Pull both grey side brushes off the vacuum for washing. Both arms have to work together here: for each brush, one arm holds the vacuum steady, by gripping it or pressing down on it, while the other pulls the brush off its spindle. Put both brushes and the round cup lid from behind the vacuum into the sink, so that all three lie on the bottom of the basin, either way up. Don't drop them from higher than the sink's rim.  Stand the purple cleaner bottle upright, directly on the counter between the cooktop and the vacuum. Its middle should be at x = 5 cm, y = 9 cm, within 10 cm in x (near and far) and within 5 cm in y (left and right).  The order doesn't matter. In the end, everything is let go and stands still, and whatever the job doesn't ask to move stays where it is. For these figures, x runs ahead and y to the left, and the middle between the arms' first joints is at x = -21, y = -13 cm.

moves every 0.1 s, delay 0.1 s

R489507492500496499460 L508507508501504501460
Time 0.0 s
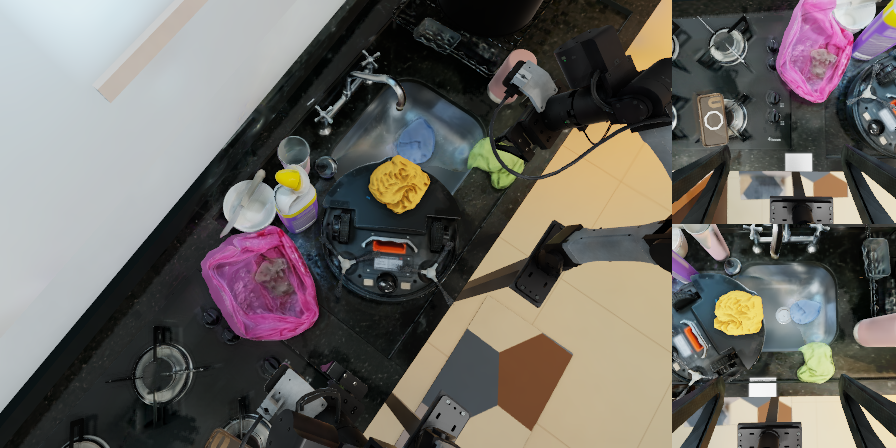C573 R578667349463588531564500577098 L484668231462588529562501579098

R479513483499492497460 L516514516503509501460
R470517477500489497462 L524516522504512502460
R478510486500493499481 L520506515504509503460
R479512487500494498491 L521505517505510502460
R475513484500493498500 L521509521506511502472
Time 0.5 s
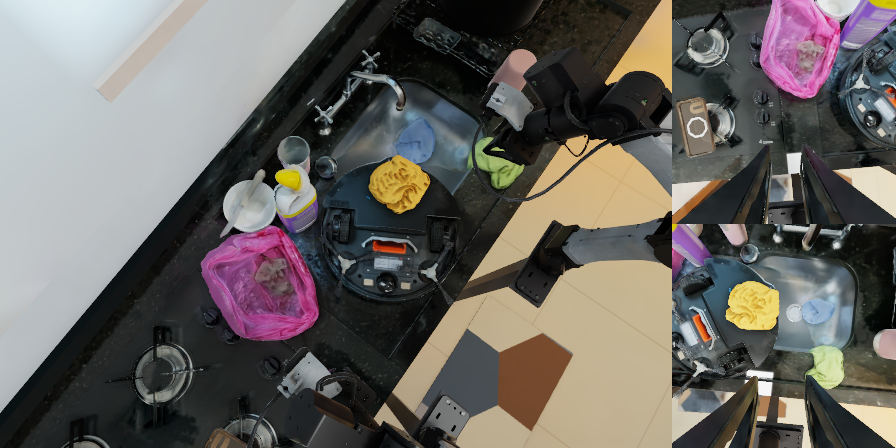C573 R570673342464590525554498584040 L489675237464587534570500572012

R469518478500490497500 L526514525506514502489
R478513485500494498500 L521508518505510501500
R479513486500494498500 L521507517506510501500
R475513483500493498500 L522509521506511502500
R469517478500490497500 L528514524506514501500
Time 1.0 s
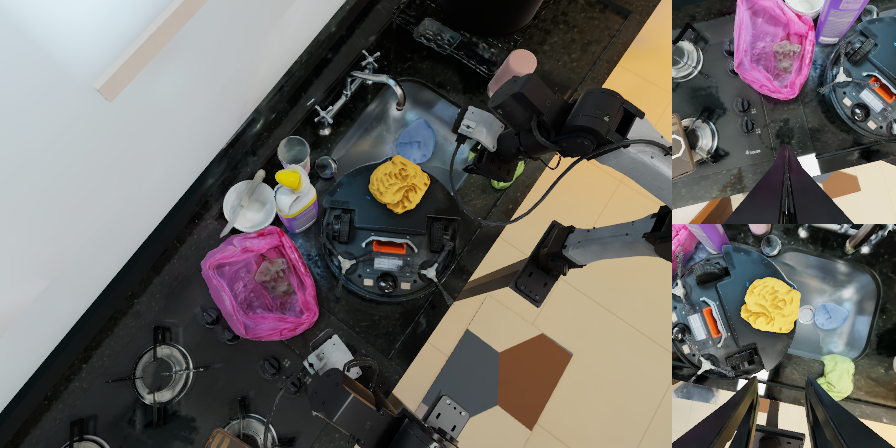C573 R559679334464591519541497591040 L497682245468585543580499560000

R478513485500494498500 L520508517505509501500
R478513485500494498500 L520508517506509500500
R474513482500493498500 L522509520507510501500
R467518477500490497500 L528514524507513500500
R477512484500493498500 L521508516505509499500
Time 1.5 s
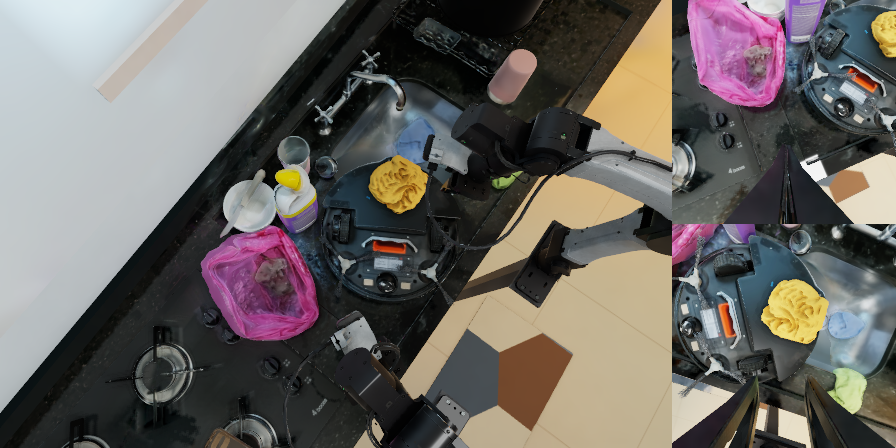C573 R550685327467593514530496595040 L504688252473582550588499548000

R477510485500493499500 L521508516505508499500
R473510482500492500500 L522510520506510500500
R465514477500489499500 L527514523506512500500
R474507484500492500500 L520509515505508499500
R472503484500492501500 L520508515505508499500
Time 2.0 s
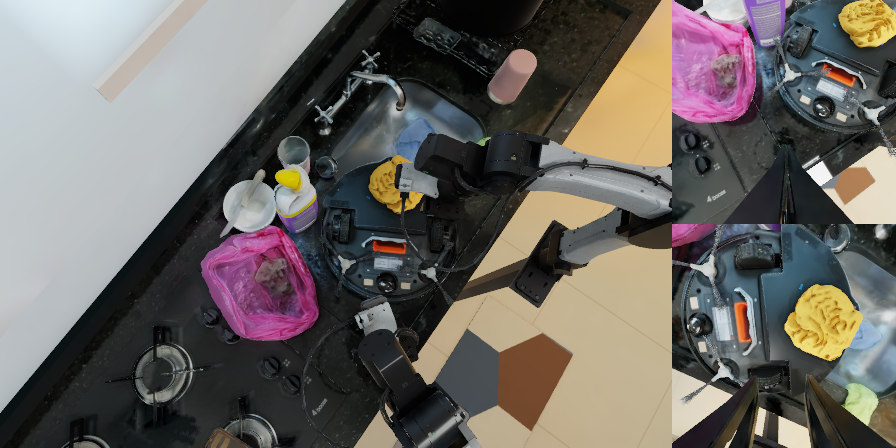C573 R542694319472596508518497598040 L512695260480580557594499534000

R467501481501490503500 L522509519506510500500
R461507475500487502500 L528514522506513500500
R471505482500490501500 L521509514505509499500
R471504482500490501500 L521509514504509499500
R467503479500488502500 L522510519506510500500
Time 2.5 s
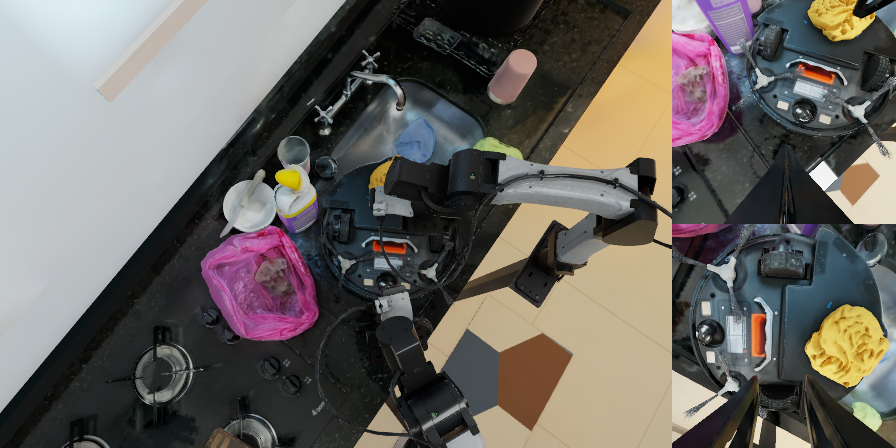C573 R531701313476597505506497600040 L520701268487577563598499521000

R462508473499486501500 L527515522505513499500
R472506480499489501500 L520513514503509498500
R472508480498490501500 L518516514502509498500
R468508479498489502500 L519518517504510499500
R465512475498487501500 L522523517503512499500
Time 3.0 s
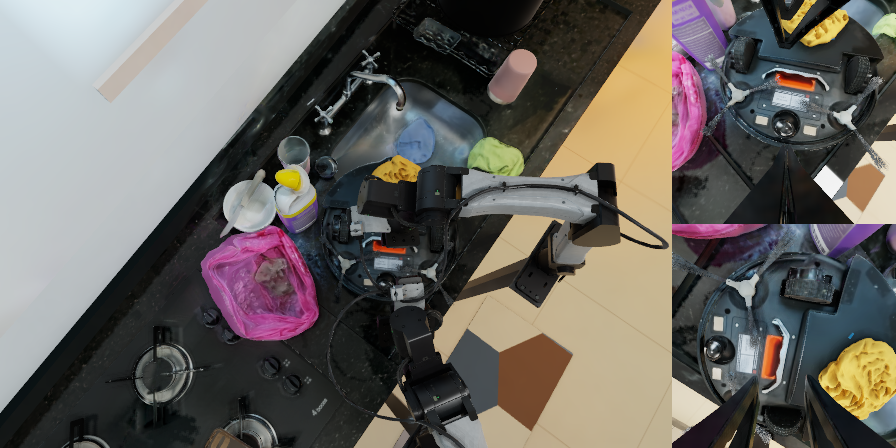C573 R521707306479598501493497600040 L527707276494572569600500508000

R474510478498489501500 L519519511501510499500
R478508482498492502500 L515516509501508499500
R479505485498494504500 L512513509502506499500
R478506486498495504500 L511515508501505499500
R480506487498496503500 L510514506501504499500
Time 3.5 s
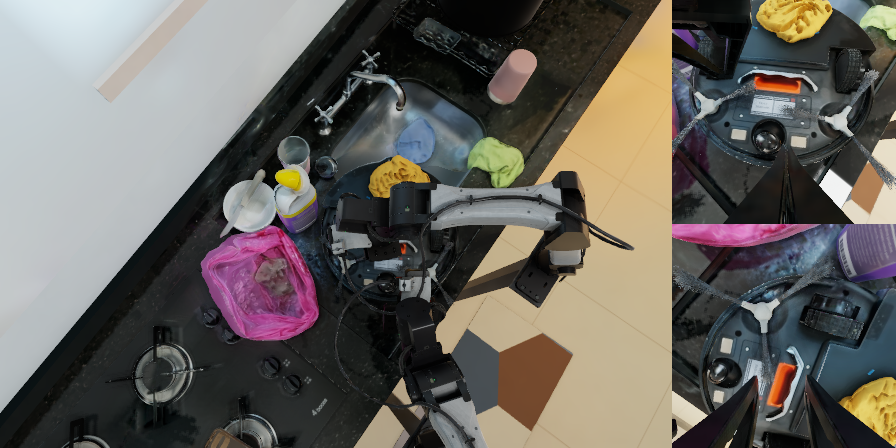C573 R514714301481598499484498599040 L532715280500571570600500501000

R482504488498497504500 L509511506501503499500
R482501488499497504500 L508508504501503499500
R484500488499497504500 L507507504
R485502489498497504500 L506506504
R485502490498497504500 L506507504
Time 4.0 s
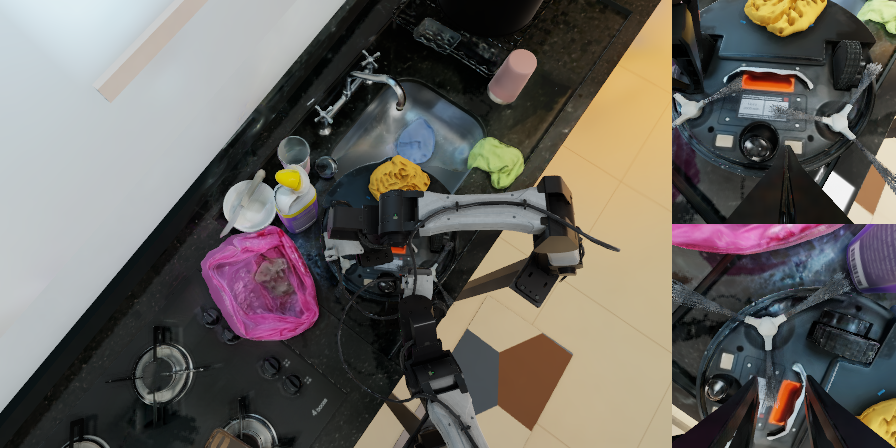C573 R511717299481598498482498598040 L534719281502570571600500498000

R486502490498497503500 L505507504
R488501490499498502500 L504505503
R488498491499498503500 L502502502
R490494492499498504500 L502500501
R490494493499498504500 L502499501
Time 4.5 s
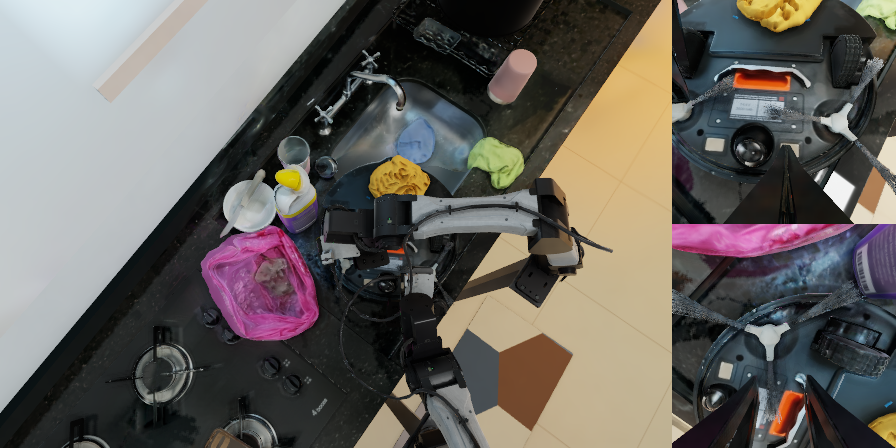C573 R510719299482598498481498598040 L535721282502571571600500497000

R490494493499498504500 L502499501
R490494493499498504500 L502499502
R492495494499498503500
R495498496
R497500498
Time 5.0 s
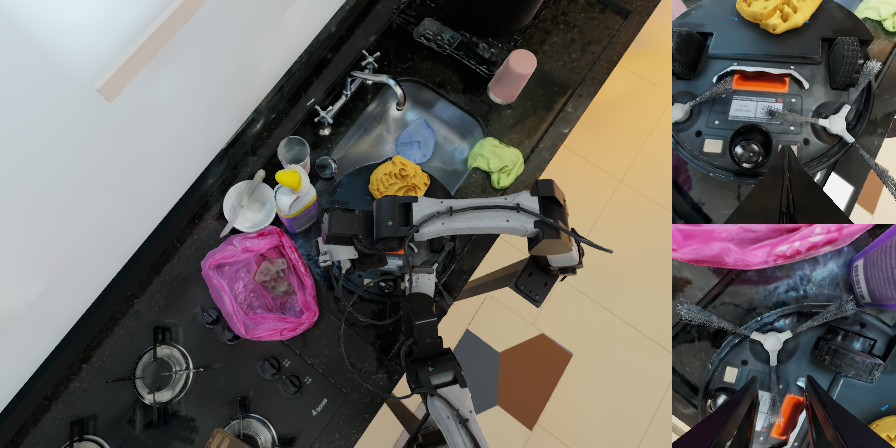C573 R508717297478598498480498598040 L535720282503570571600499497000

hold
hold
hold
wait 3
R500506499 L499508502501501500500
R500512497 L499516503
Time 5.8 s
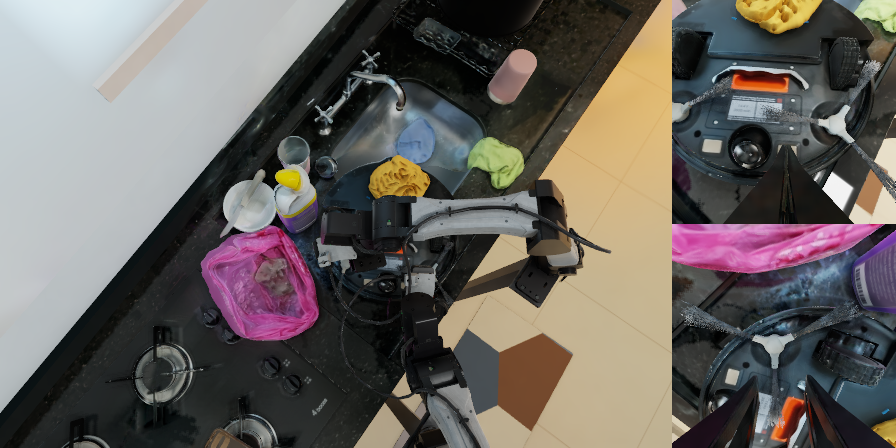C573 R507717297477597497480498598040 L535720283503569572600499497000

R502519496 L500525500498501499500
R508526496500500496500 L501528497496501499500
R510528497500500495500 L501523494495501499500
R510526498500500495500 L501519491495500499500
R510522499500500495500 L502520487493500499500
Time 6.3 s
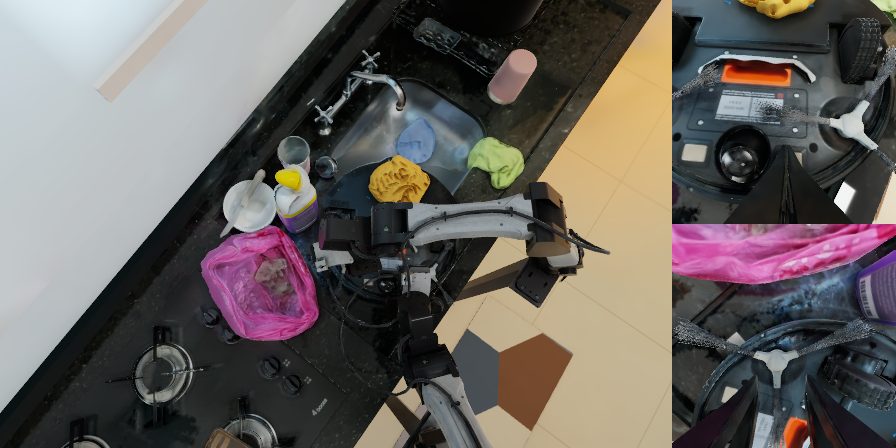C573 R504722295475597497478498598040 L535727284503569572600499497000

R510517499500501496500 L502520487493500499500
R509516499500501496500 L502523485492500499500
R509516499500501496500 L503525483491500498500
R509516499500501496500 L503528481490500498500
R510518500500501496500 L503530480488500498500
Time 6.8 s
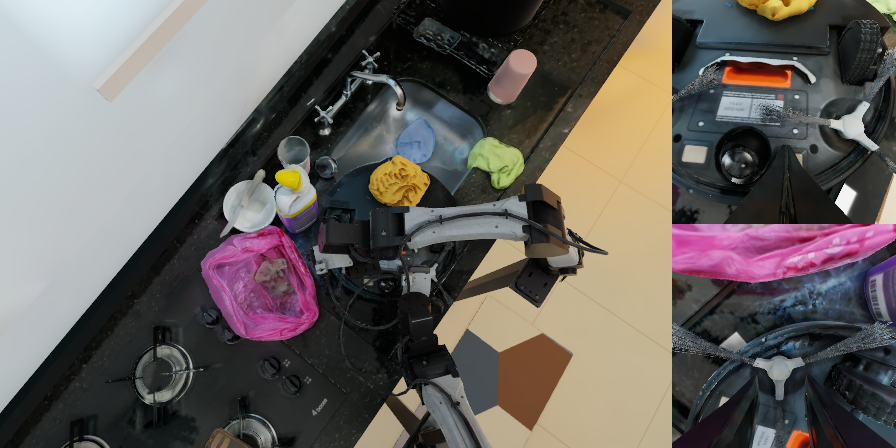C573 R504725295474597497478498597040 L535727284503569573600499497000

R510518500500500495500 L503532478487500498500
R511517500500500495500 L503532478487500498500
R510514500500501496500 L504531478488500498500
R510511500500501496500 L504531478488500498500
R510510500500501496500 L504531478488500498500
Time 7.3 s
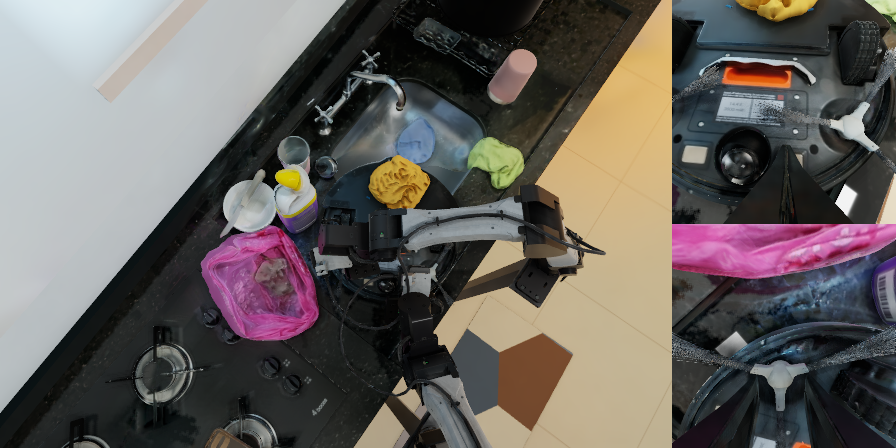C573 R504728295475597496478498597040 L535727284503568573600499497000

R510509500500501496500 L504531478488500498500
R510509500500501496500 L504531478488500498500
R508507500500501497500 L504531478488500498500
R505504500 L504531478488500498500
R503501501 L504531478488500498500
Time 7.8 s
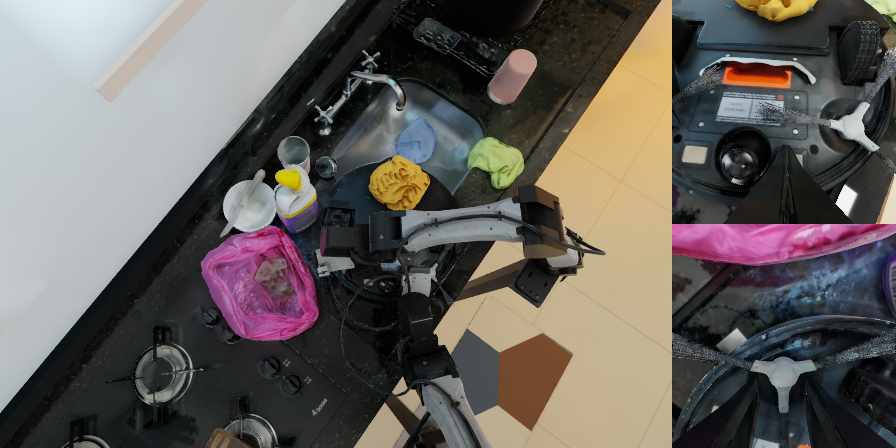C573 R506730294478597496477498597040 L535727284503568573600499497000

R501500501 L504532478487500498500
L504532478487500498500
R501500501500500500460 L503533476487500498500
R501500502500500500460 L503535475486499498500
R500499500499500500483 L503537473485499498500
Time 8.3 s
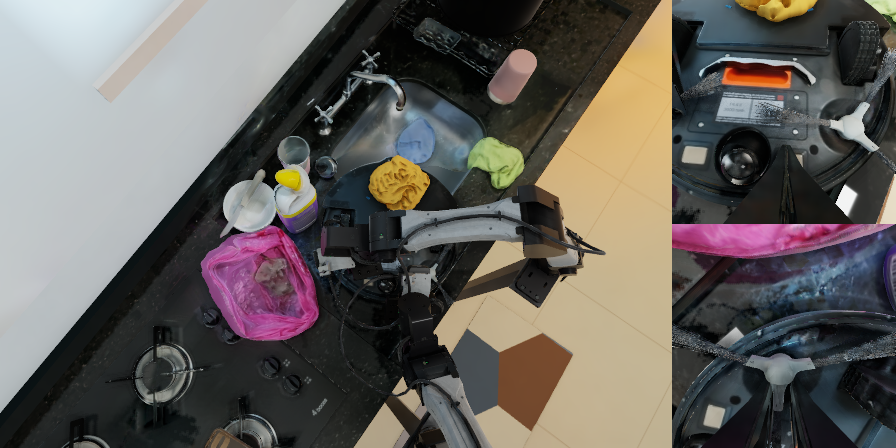C573 R508730295480598498479498598006 L535727284503568573600499497000

R496498498498499502494 L503538471485499498500
R496498498498499502494 L503538471485499498500
R496499498498499502494 L503538472485499498500
R493492498498499503494 L503538472485499498500
R490485497498499505494 L503538472485499498500
R487478497498499507494 L503538471485499498500
R484471497497499509494 L503538471484499498500
R484472497497499509494 L503538472485499498500
R483466497497499510494 L503538472485499498500
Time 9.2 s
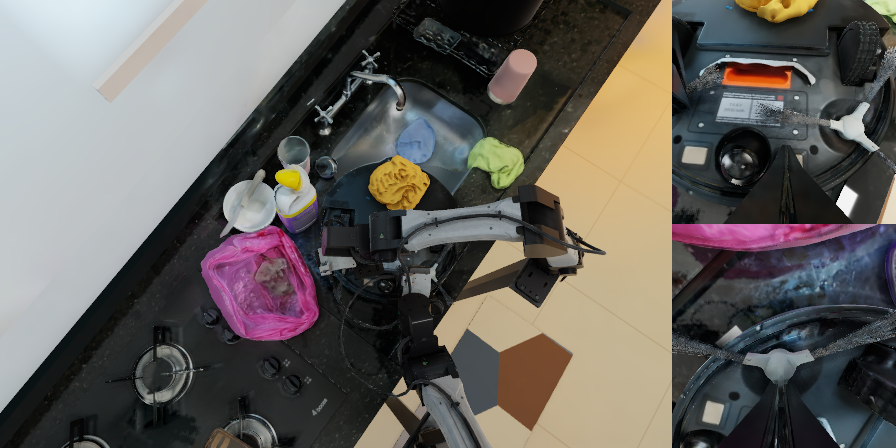C573 R508730295480598498479498598006 L535727284502568574600500497000

R482462496497499510494 L503538471484499498500
R481459496497499511494 L503538471484499498500
R480461496497499511494 L503538472484499498500
R481462496497499511494 L503538472484499498500
R481460496497499512494 L503538472484499498500
R481460497497499511494 L503538472484499498500
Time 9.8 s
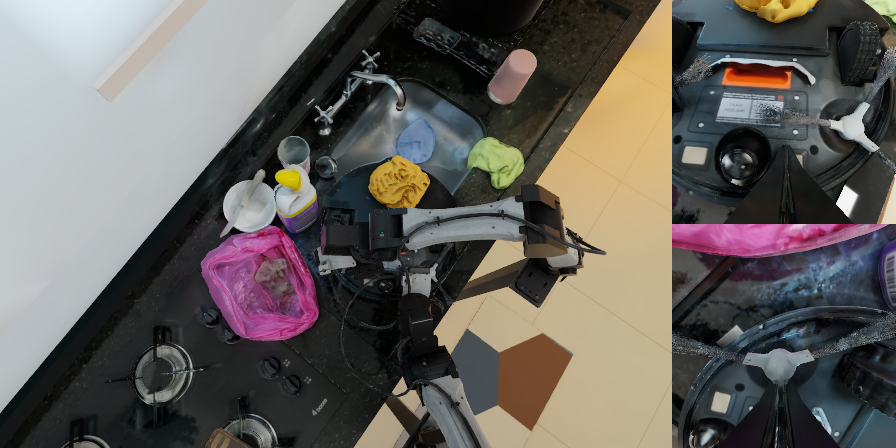C573 R508727295480598498479498598006 L535727284502568574600500497000

R482457497498499511494 L503538472484499498500
R481456497498499512494 L503538472484499498500
R489468499499499508494 L503538472484499498500
R494474501500500506494 L503538472484499498500
R494475502500500506494 L503538472484499498500
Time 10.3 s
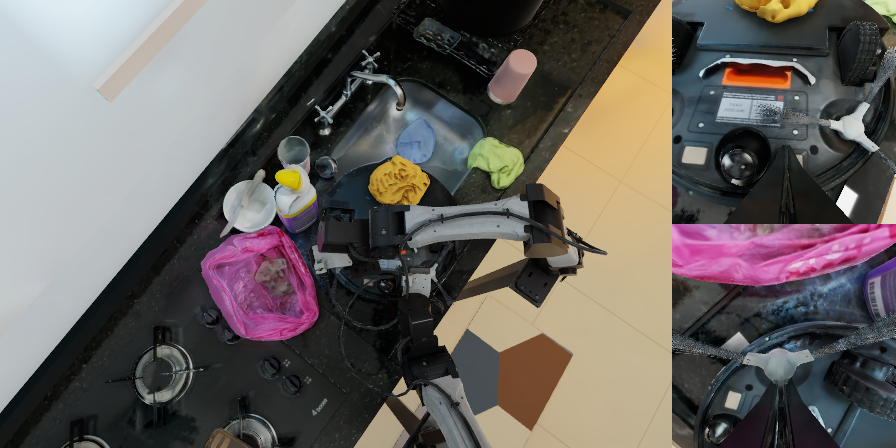C573 R504722294475597495478500598006 L535727284502568574600500497000

R495476502501500505494 L503538472484499498500
R495476502501500505494 L503538472484499498500
R495476503501500505494 L503538472484499498500
R496480503501500505494 L503538472484499498500
R498485503501500504494 L503538472484499498500
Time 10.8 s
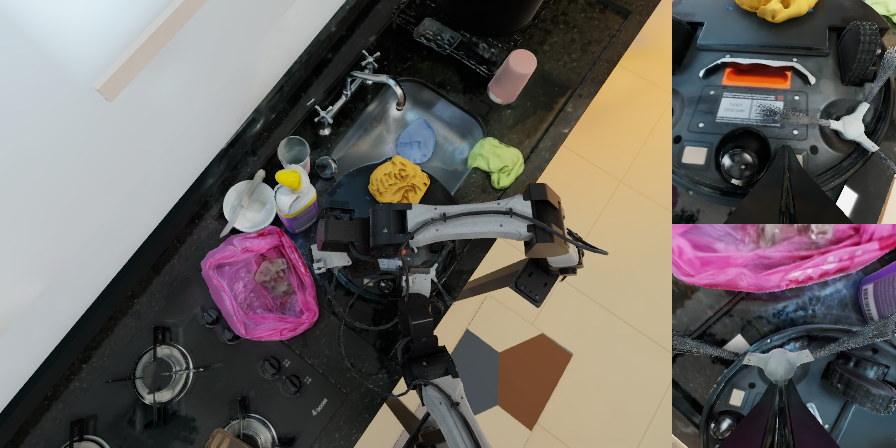C573 R503719294472596494478499598006 L535727284502568574600500497000

R499491502 L503538472484499498500
R499498502 L503538472484499498500
R500501503 L503538472484499498500
R500502502 L503538472484499498500
R500502502 L503538472484499498500
R500502502 L503538472484499498500
R500502502 L503538472484499498500
R500502501 L503538472484499498500
L503538472484499498500
L503538472484499498500
L503538472484499498500
L503538472484499498500
R510500512500502500494 L503535474486499498500
R519499523499504500494 L502531477487499498500
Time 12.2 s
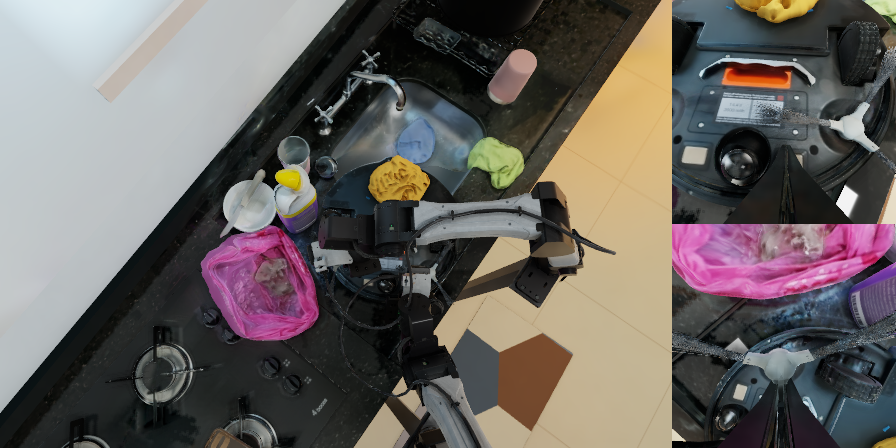C573 R503716294469595495478498598006 L535727284502568574600500497000

R528498532498506500494 L502528479489499498500
R522497528498505500494 L502527480489499498500
R523498525498504500494 L502525482490499498500
R525501524497504500494 L502522484491500499500
R530501528497505500494 L502520487492500499500
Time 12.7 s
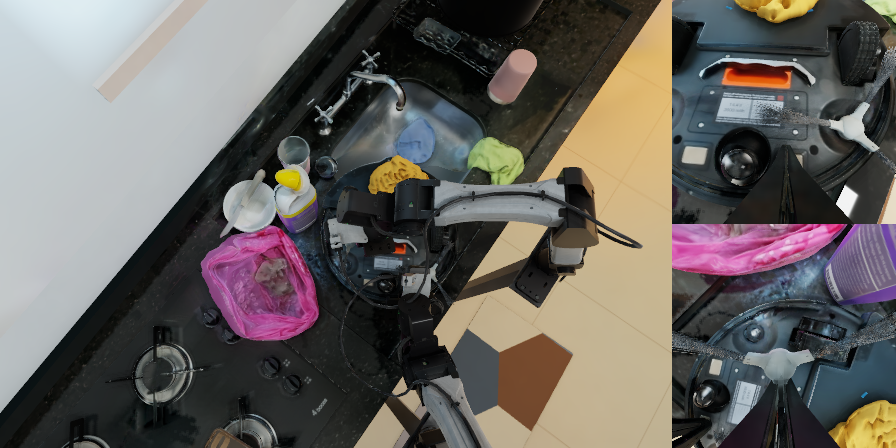C573 R511714305468595497485498599006 L535727284502568574600500497000

R522500522497504500494 L502520487492500499500
R522500521497503500494 L501517489493500499500
R525502522496503500494 L501514492495500499500
R530502529495505500494 L501510494496500499500
R522501521496504501494 L501511494496500499500
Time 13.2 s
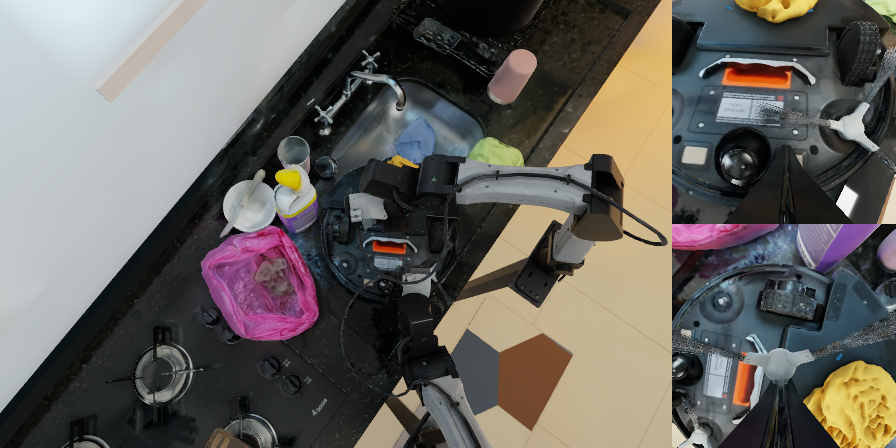C573 R522713318468595499494499600006 L535727284502568574600500497000

R521501520496503501494 L501507495496500499500
R524504521496503501494 L501503496497500499500
R529504528496504500494 L500499497
R522503521496503500494 L500498498
R521503519496503501494 L499493498
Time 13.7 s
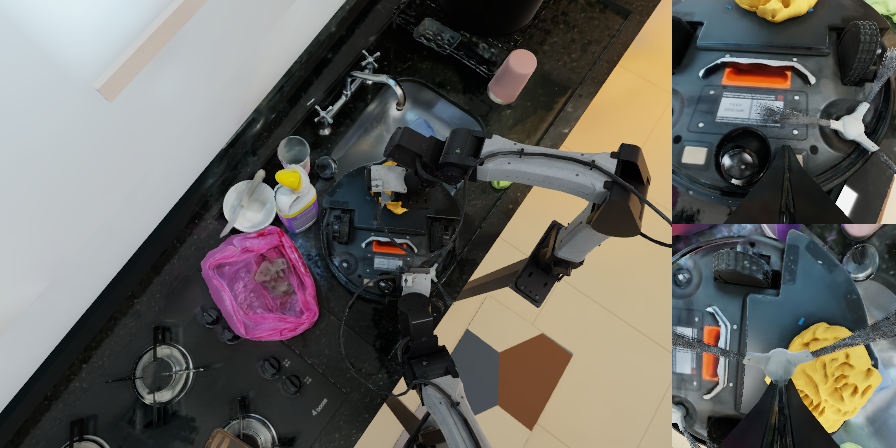C573 R531712329466594500501500600006 L535727284503568573600499497000

R524506521495503500494 L499489499
R528506527495504500494 L498485500
R521505519496503500494 L497485502
R521506517495502500494 L495482504503501501500
R524507520495503501494 L493480505503501502500
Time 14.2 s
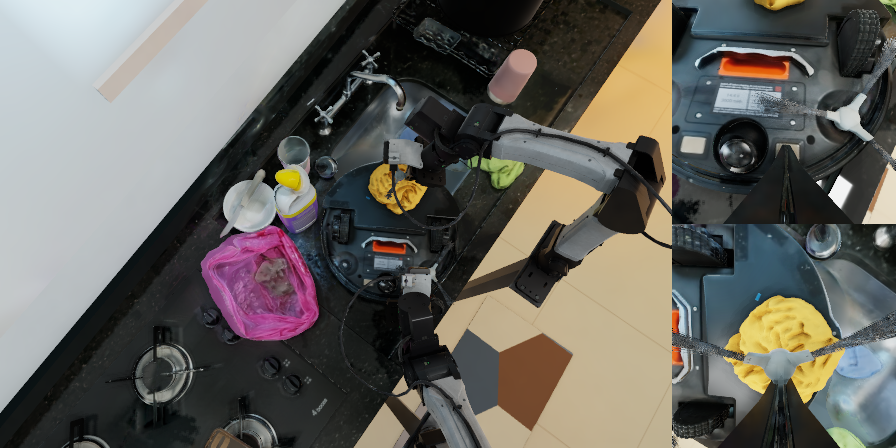C573 R539711341464593501508502600006 L535727282503572569600498497000

R529508527494505501494 L493477506503503502500
R522508517495503500494 L493477508504503502500
R520508516495502501494 L491476509505504502500
R521509519494503501494 L491478507504505501500
R526510526494505501494 L490478507503505501500
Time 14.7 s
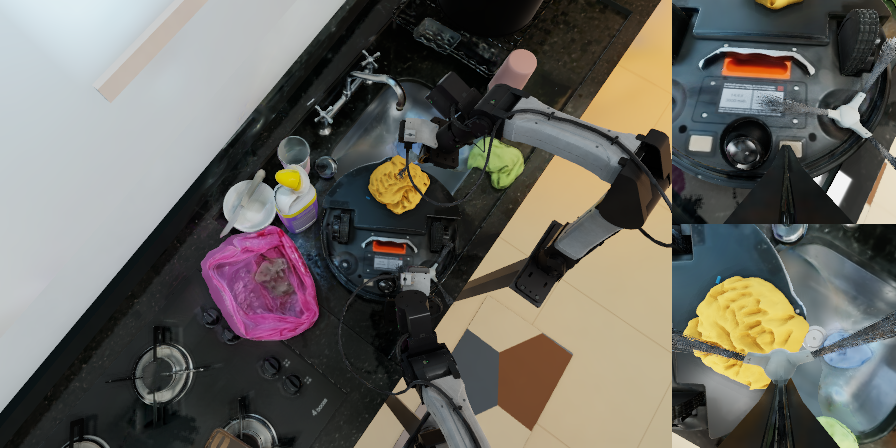C573 R548712354462593503517503599006 L534726282504574567600498496000

R520511517494503500494 L493479508504505501500
R516516517493503500494 L493481508503505501500
R515521521492504500494 L491483506502506501500
R517526529492506500494 L489483506502506501500
R511520522494504501494 L491485507503505501500
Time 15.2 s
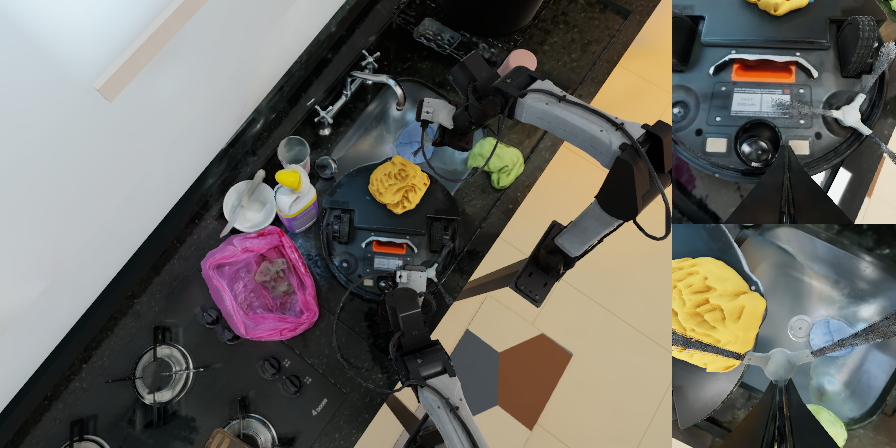C573 R558716365463593503526507596006 L531723282507575566600498492000

R503522521496501502494 L493486507502506501500
R498528522497500502494 L492486506501506501500
R499537526497501501494 L489485506501506501500
R501531517496501500494 L491485507503505501500
R497532513496500500494 L491486507503506501500
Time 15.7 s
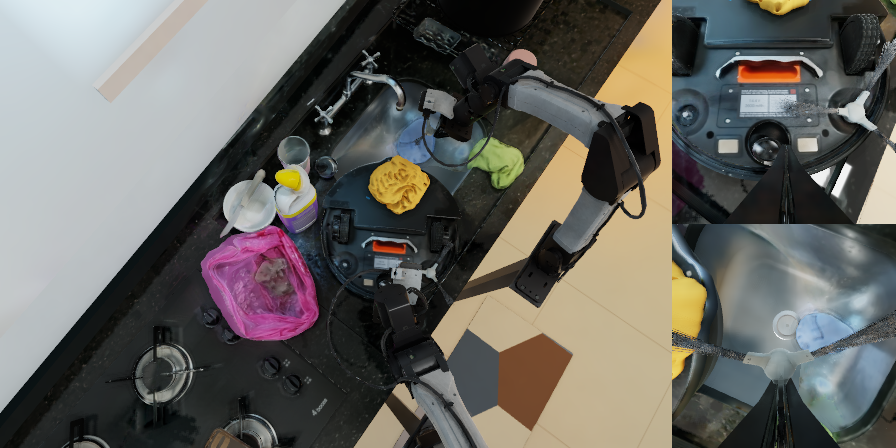C573 R560726374464593503529508595006 L529722282509577563599498488000

R492536512 L491487506502506500500
R490545513497499500494 L490487506501506501500
R494538507496499499494 L492486506502505501500
R493538504496499498494 L491487507502506501500
R489539506 L490487506502506500500
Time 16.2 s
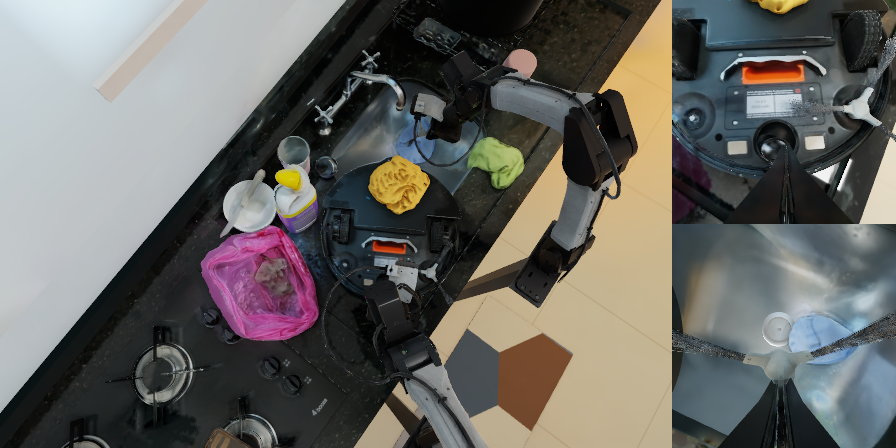C573 R558737379464593503528508596006 L527721282512579561599498483000

R487547507498500498494 L489488507502506500500
R491539502497500498494 L491487507503505501500
R487538497497500497494 L490488507503505501500
R480539497 L487489507503504500500
R476546495498500498494 L484490508503504500500
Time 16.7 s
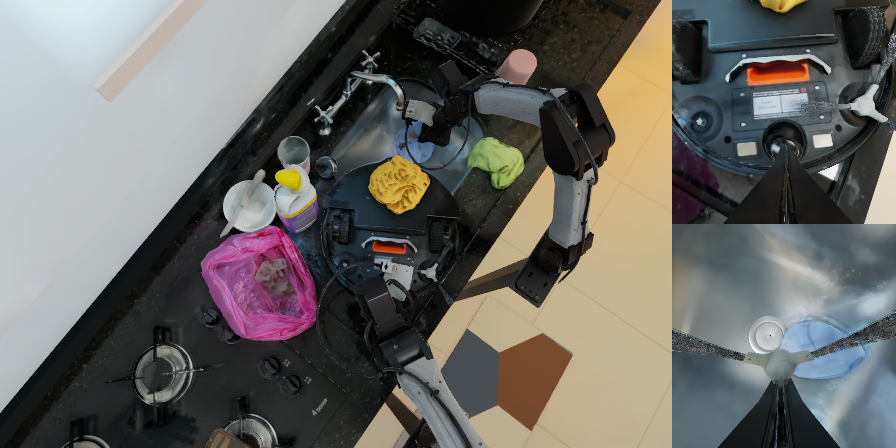C573 R554749383464593504528506596006 L524721283514580559598498480000

R484540492496501497494 L487490507503504500500
R483537490496501497494 L488490507503504500500
R478536491498501498494 L487491508504504500500
R474540489498501498494 L486492509504504500500
R481537486496502497494 L488492507504504500500
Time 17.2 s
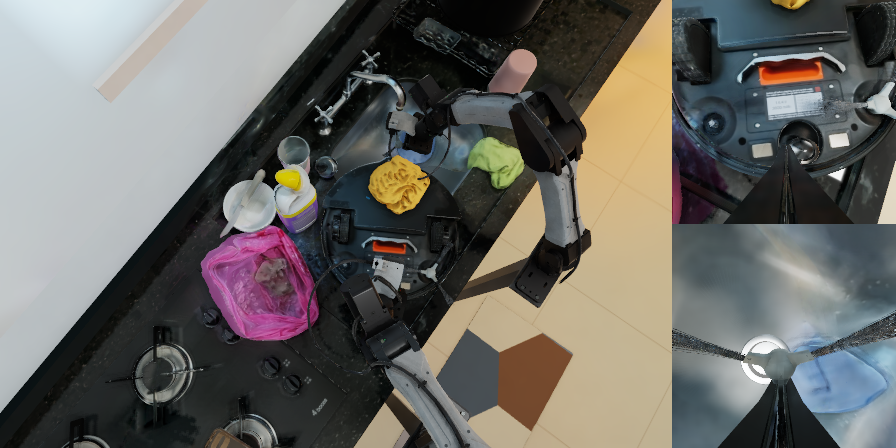C573 R545763382466594505526504597006 L520722284516580557597497478000

R485534487496502497494 L489490508504504500500
R486529491497502498494 L490490507504503500500
R486528491498502499494 L490490507503503500500
R488527489497502498494 L491491506503503500500
R490525489496502498494 L491491507504502500500
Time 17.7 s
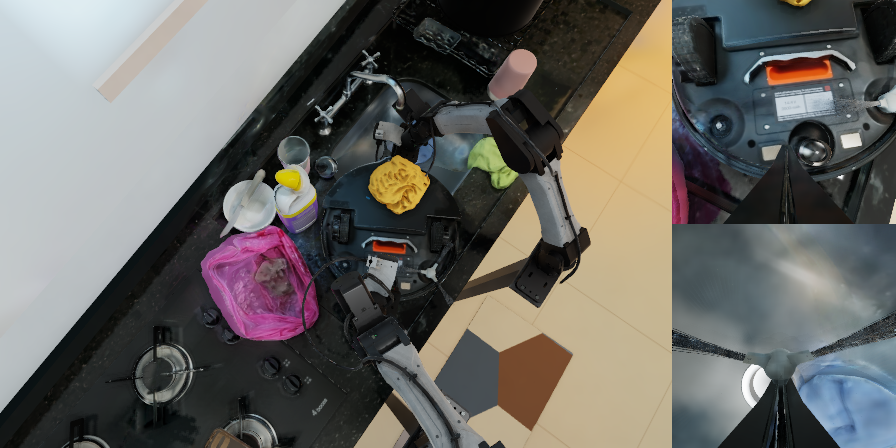C573 R539770380467594505526504596006 L518723285517581557597497476000

R492522491497502498494 L492491506504502500500
R493521491497501498494 L492490506504502500500
R494520491497501498494 L491489506504502500500
R494521491497501499494 L491489507504502500500
R494521490497501499494 L492490506504502500500
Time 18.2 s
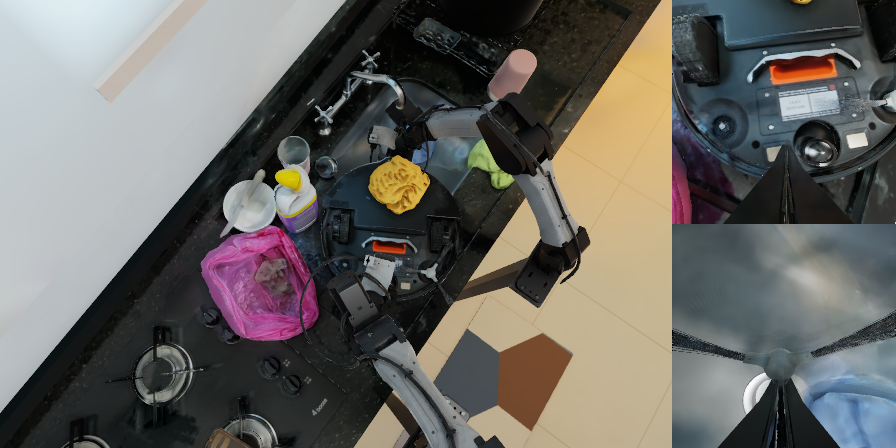C573 R537773379468595505527504596006 L517723285517581557597497475000

R495519490497501498494 L494490505503502500500
R497517491497501498494 L494490505503502500500
R498515492497501498494 L494489505504501500500
R500515492497501498494 L494490505504501500500
R500515492497501498494 L496492504503501500500
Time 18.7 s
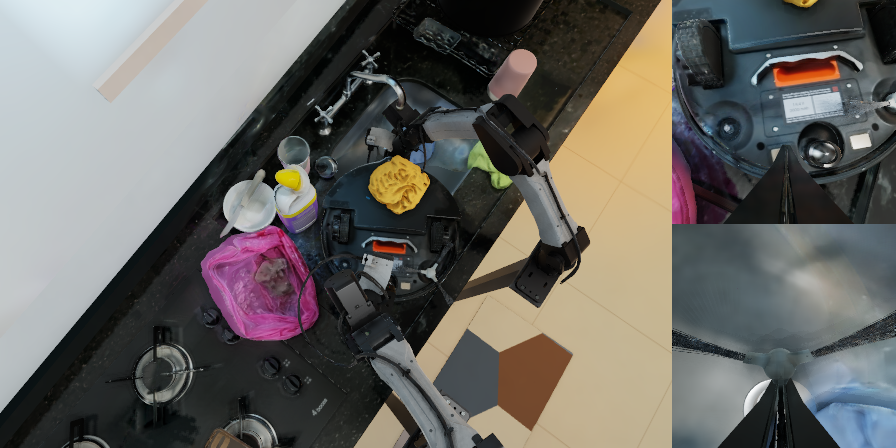C573 R535775379468594505527504596006 L516723286518580557597497474000

R501515491497501498494 L498494503
R501513492497500499494 L500497501
R500507495
R499502498
hold
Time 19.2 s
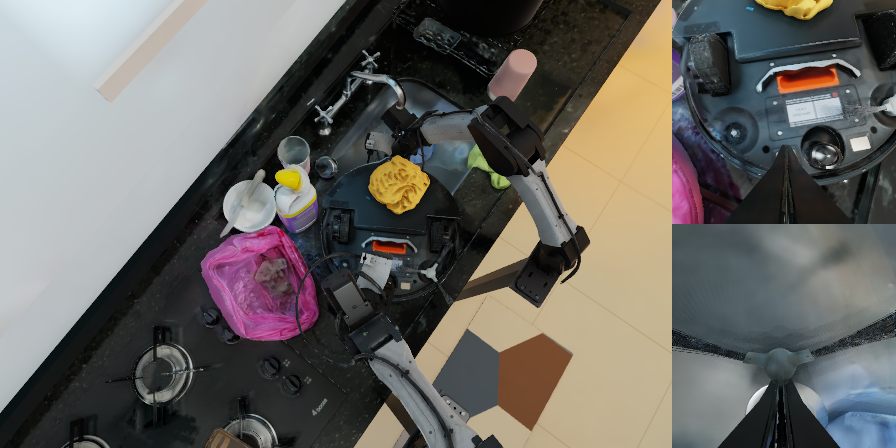C573 R536778377470595503527506596006 L515721287518579559596498473000

hold
hold
R499500499499500501534
R499500499499500500534
R500500499500500500522
hold
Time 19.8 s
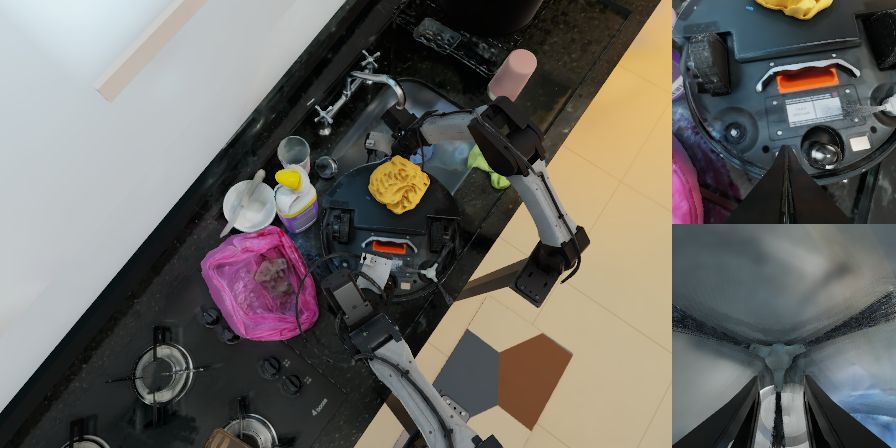C573 R535778377469595503527506596038 L515721287518579559596498473000

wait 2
R508492502
R514483504499500500500
R527467508499500501500
R536450512
R540433521502501505500
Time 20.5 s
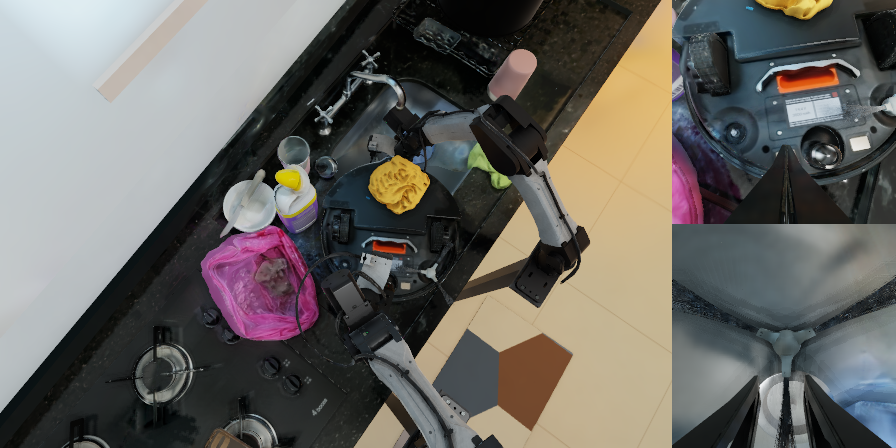C573 R541775375471596498528510595038 L515721287518579559596498473000

R539427522504500506500
R536427509503499506500
R533430499502499505500
R528430489501499505500
R524429485502500506500
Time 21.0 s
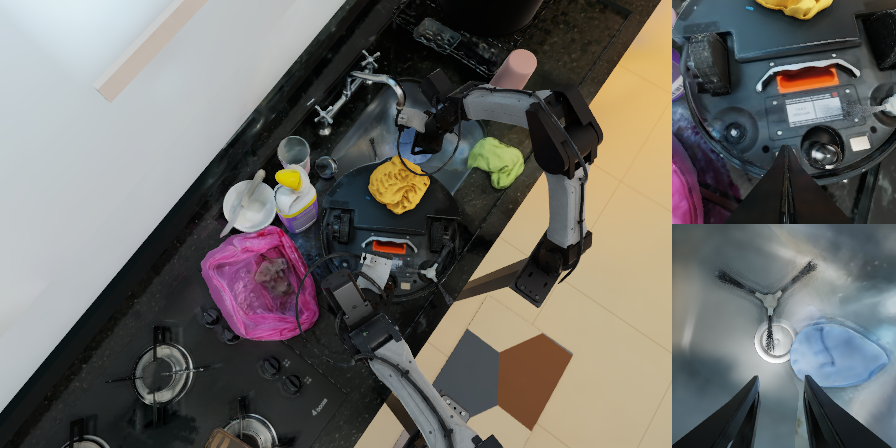C573 R553750379466594500530510595038 L515721287518579559596498473000

R521431478502500506500
R520433472501501506500
R517443462501506505500
R515451454502512503500
R512466451501516501500
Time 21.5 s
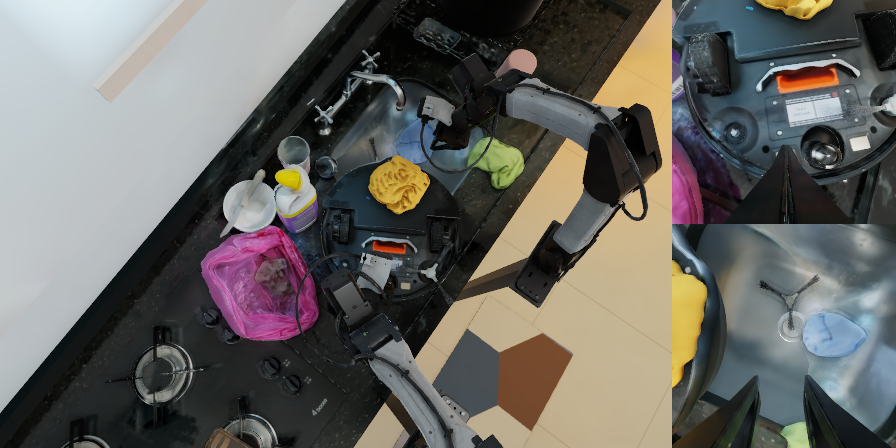C573 R559725369460592504532510594038 L515721287518579559596498473000

R507477452500517498500
R508487456500519497500
R510494473500516496500
R510494474501517497500
R509495471502518496500
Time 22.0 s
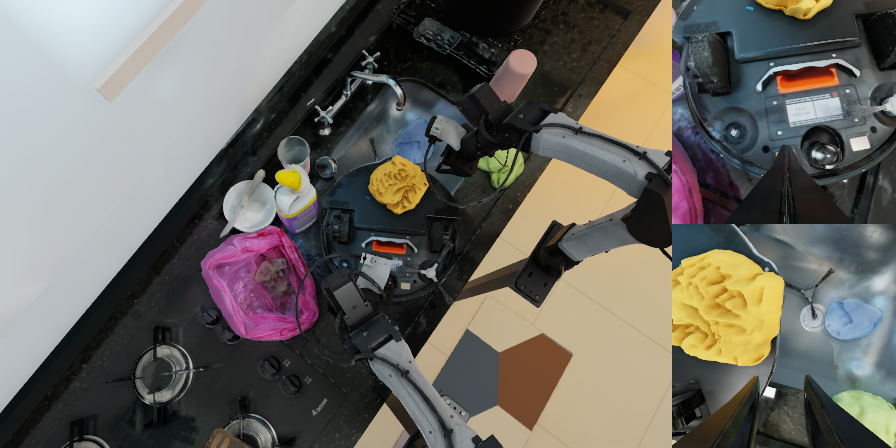C573 R559716350461592511547510588038 L515721287518579559596498473000

R508494461503519497500
R508494475503516498500
R511495477503518497500
R511497473503519496500
R511496463503520496500
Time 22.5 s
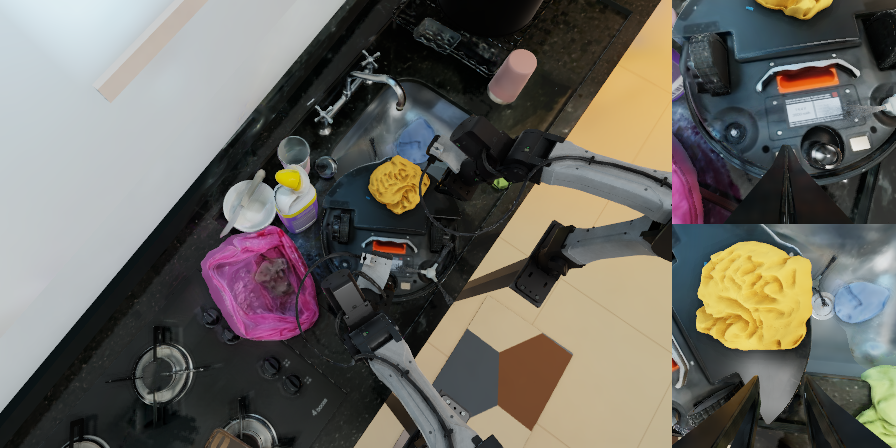C573 R557714334465592516559508581038 L515721287518579559596498473000

R511495478503518498500
R511495481504519498500
R511496476504520497500
R510494467504520498500
R508492483505518500500
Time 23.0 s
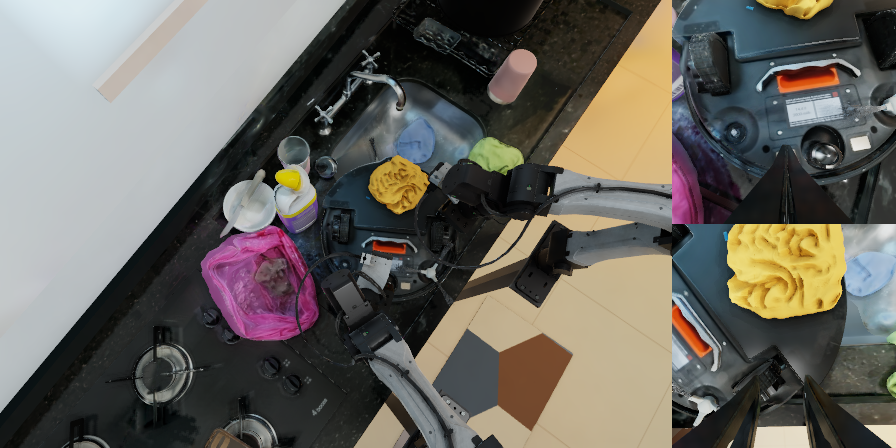C573 R558713318474594521570503572038 L515721287518579559596498473000

R505489485506520502500
R502486480506520502500
R499485471506521502500
R497488484506519503500
R496494484506519504500
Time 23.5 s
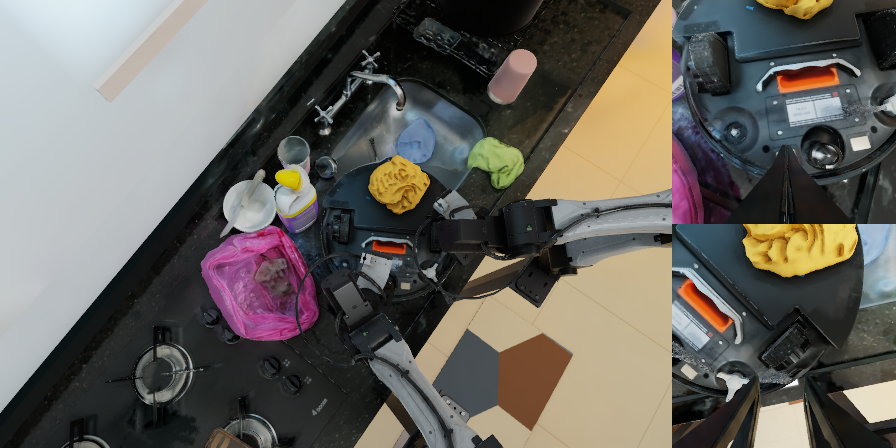C573 R558712304481594527580499559038 L515721287518579559596498473000

R495496480506519503500
R493498474505518502500
R493497483504516503500
R493499489504513504500
R494500492504510504500
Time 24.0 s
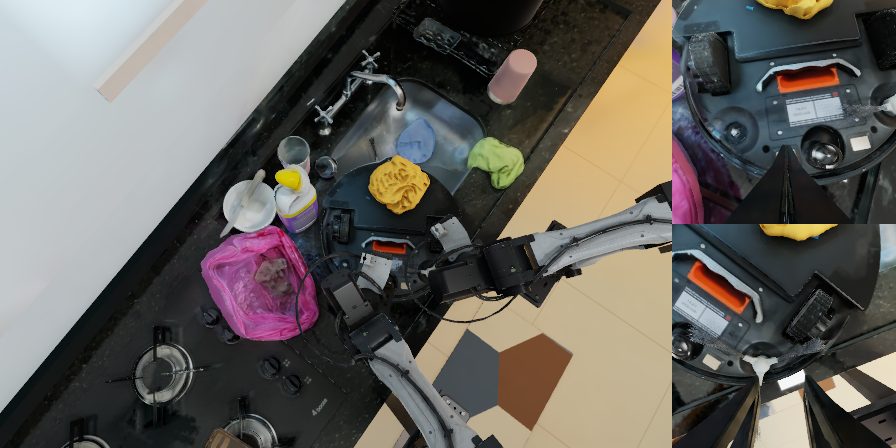C573 R556713293486594531588497547038 L515721287518579559596498473000

R494502492504507503500
R494501494504506503500
R494499496504504503500
R494498498504504503500
R494497499504503503500
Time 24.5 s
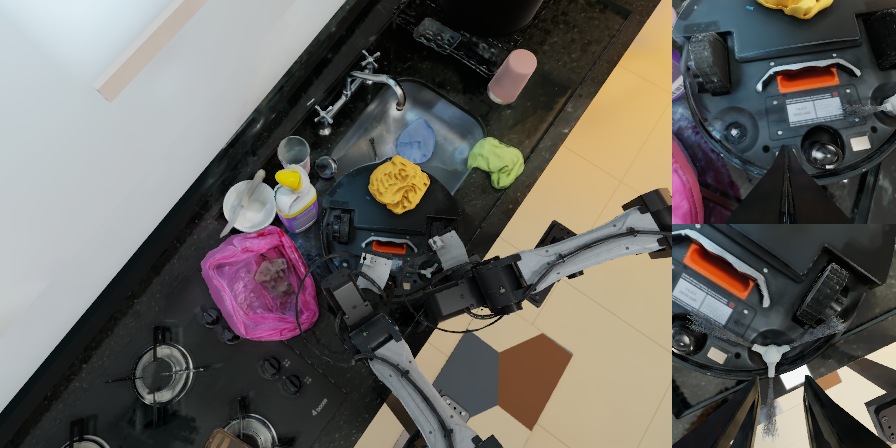C573 R555717288489594532591497542038 L515721287518579559596498473000

R494497500504503503500
R494497500504502503500
R493497500504502503500
R494496501504501503500
R494495504504501503500
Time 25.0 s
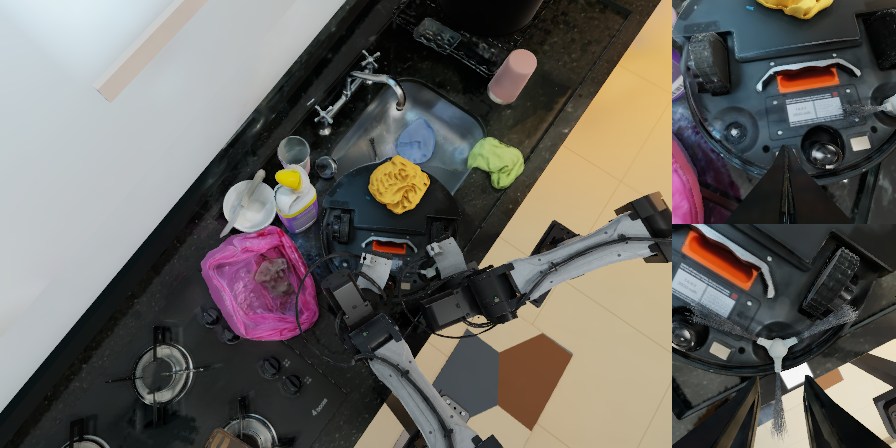C573 R554718285490594533592496540038 L515721287518579559596498473000

R495493505504501504500
R495493506504501504500
R495493506504501503500
R495493506504500503500
R496494505503500503500
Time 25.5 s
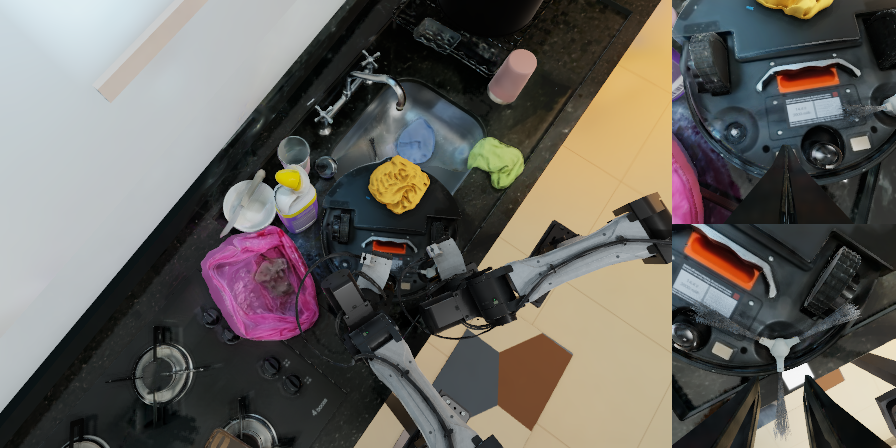C573 R553718285489593534592497539039 L515721287518579559596498473000

R499497505
R500498503
R500498502
hold
hold
